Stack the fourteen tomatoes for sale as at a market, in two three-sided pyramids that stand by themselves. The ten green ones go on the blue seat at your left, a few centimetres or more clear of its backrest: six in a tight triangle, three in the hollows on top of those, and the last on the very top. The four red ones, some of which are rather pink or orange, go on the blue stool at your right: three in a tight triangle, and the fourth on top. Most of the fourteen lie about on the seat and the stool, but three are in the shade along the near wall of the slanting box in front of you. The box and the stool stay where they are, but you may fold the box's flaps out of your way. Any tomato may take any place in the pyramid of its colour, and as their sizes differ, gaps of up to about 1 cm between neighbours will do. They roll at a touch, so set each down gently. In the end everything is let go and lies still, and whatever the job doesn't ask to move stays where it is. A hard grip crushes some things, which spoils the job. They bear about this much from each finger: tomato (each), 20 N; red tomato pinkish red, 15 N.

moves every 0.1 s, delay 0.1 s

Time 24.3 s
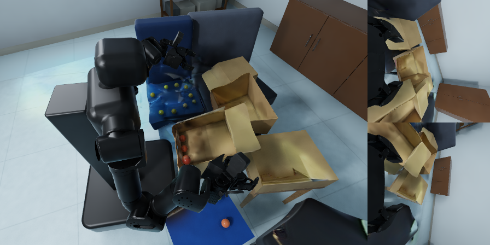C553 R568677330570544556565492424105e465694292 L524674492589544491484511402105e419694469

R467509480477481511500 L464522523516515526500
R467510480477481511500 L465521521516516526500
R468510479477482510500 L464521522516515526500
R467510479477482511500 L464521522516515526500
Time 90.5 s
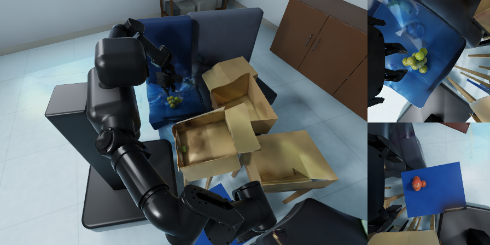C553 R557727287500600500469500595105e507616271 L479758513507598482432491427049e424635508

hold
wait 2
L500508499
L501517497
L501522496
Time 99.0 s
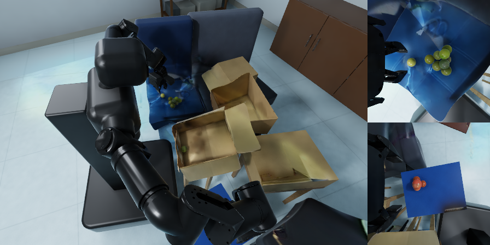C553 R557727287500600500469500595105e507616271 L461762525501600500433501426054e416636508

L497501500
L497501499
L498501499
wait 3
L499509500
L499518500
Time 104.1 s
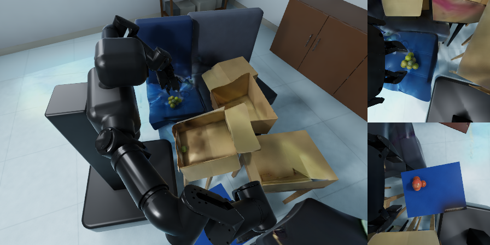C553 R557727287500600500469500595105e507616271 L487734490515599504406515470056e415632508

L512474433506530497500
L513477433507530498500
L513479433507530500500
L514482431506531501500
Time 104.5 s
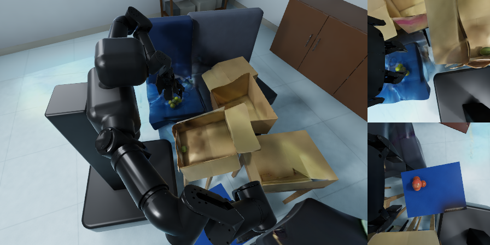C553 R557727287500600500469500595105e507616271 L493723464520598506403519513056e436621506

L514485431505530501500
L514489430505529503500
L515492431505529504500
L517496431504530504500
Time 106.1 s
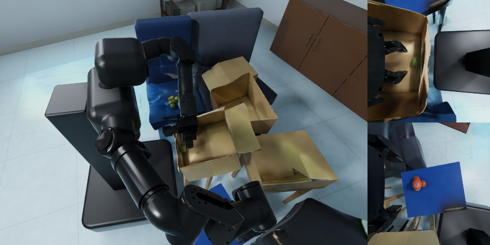C553 R557727287500600500469500595105e507616271 L510738391500600500485500599057e495631457

L493510499
L487520498
L486528500e496531505
L490531501e493537507
L495524500
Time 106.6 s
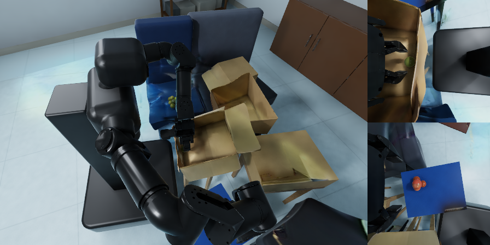C553 R557727287500600500469500595105e507616271 L506747390500600500486500599057e494637457

L499516500
L501508501500501499476e494515506
L498504502500501500476e493516510
L498501500499499501484
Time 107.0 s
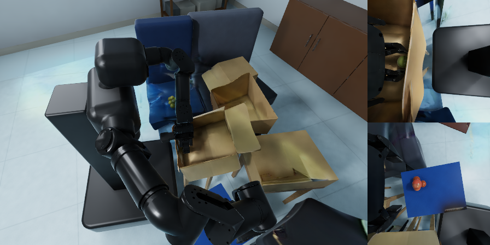C553 R557727287500600500469500595105e507616271 L506752390500600500486500599043e492645458

L501499500500499500495
L501485501
L501470501e495494516
L502449502499501499500e494484523
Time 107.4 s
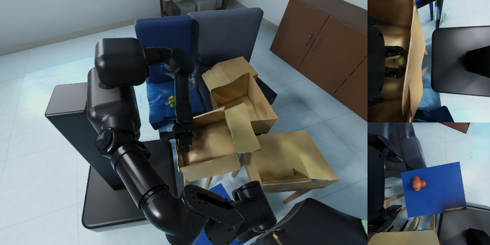C553 R557727287500600500469500595105e507616271 L505748390500600501485499599036e491645461

L499437503498502500506
L498438519499504499500
L496446536500505499500
L493461553500505499500
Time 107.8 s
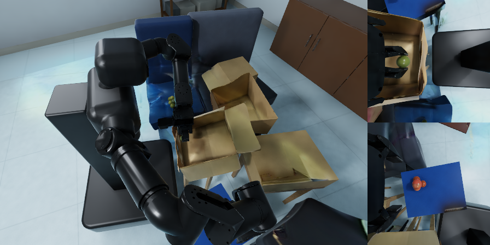C553 R557727287500600500469500595105e507616271 L504726396499600500489500599036e486635473

L492471560499505499500
L489485566500504500500
L488493568501505500500
L487501569501505500500
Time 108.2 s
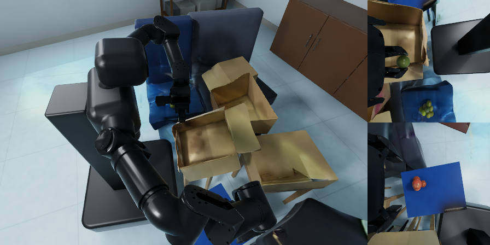C553 R557727287500600500469500595105e507616271 L501715421501600499496501600036e470625492

L488505568500504500500e452491527
L488509569501504501500e456494521
L490512571501504501500
L489516569501503501500
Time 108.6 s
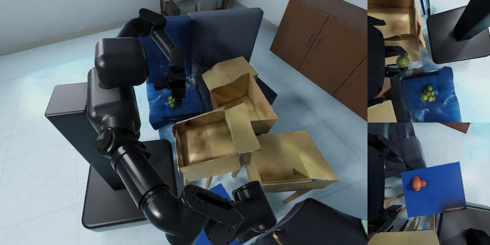C553 R557727287500600500469500595105e507616271 L496717449501600499505501600036e451622503

L489519568501503500500
L489523566500504500500
L489525566501503501500
L488530563501503501500
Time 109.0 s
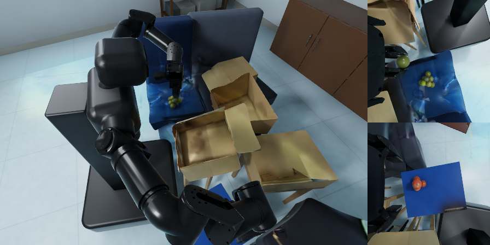C553 R557727287500600500469500595105e507616271 L492726477501600499512501599036e437626507

L489534560500504501500
L489541554500504501500
L489548549501504501500
L488545531501502502500
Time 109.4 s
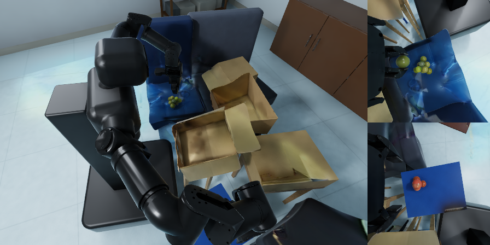C553 R557727287500600500469500595105e507616271 L490741500502600499519501598036e434630508

L491539516501501502500
L496522506
L495508503e505498499
L498501501
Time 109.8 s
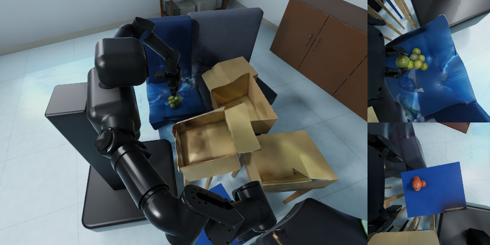C553 R557727287500600500469500595105e507616271 L487753507500600500521500598036e438633507

L499500502
L498501501
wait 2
L497508501
L496515501
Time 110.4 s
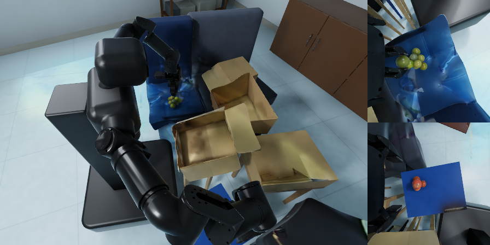C553 R557727287500600500469500595105e507616271 L487753507500600500521500598036e439633507

L495517500
L497516500
L499512500
L498509500
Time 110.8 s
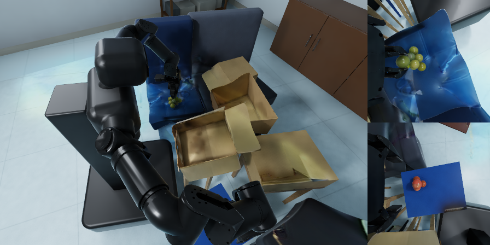C553 R557727287500600500469500595105e507616271 L486759507500600500521500598036e441635506

L499505500
L499503500
L499501500500500500514
L499500499500500500512
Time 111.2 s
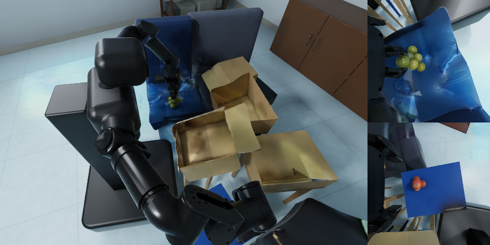C553 R557727287500600500469500595105e507616271 L486761507500600500521500598038e442636506

L499499499500500500508
L499498500
L499488501
L499478501
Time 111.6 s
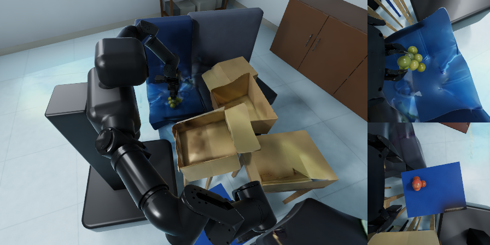C553 R557727287500600500469500595105e507616271 L486760507500600500521500598047e441635506

L501463501
L502452500
L504448499500501499540
L506448498500501498540
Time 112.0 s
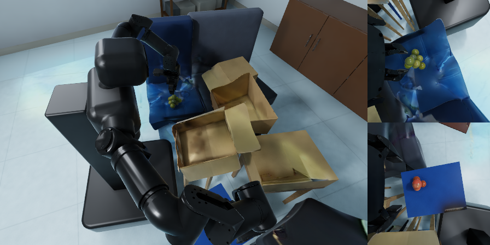C553 R557727287500600500469500595105e507616271 L484745507498600500521500598053e433630508

L506463499499500498540
L505478499499500498527
L502491499500500499515
L502496499500500499506e501495500
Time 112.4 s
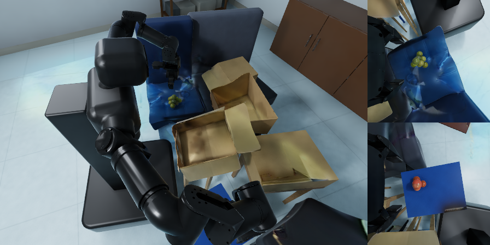C553 R557727287500600500469500595105e507616271 L485732507500600500521501598101e427627508

L502498500
hold
hold
hold
